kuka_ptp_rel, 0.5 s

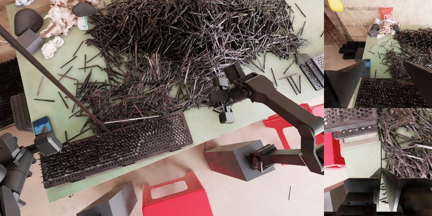R joints 6 89 58 -49 -23 -66, 283 -260 81, 10 41 -91, 96 -27 -1, 1. L joints 0 69 75 -43 1 -1, 355 356 303, 80 -2 -61, -1 -100 2, 86. Camera 165 17 844, 23 -9 -97, -35 -94 0

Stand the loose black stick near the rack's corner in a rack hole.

R: PTP_REL {A1 -0.92, A2 -3.35, A3 3.46, A4 -5.25, A5 0.23, A6 4.33}
R: GRIP(0.0)
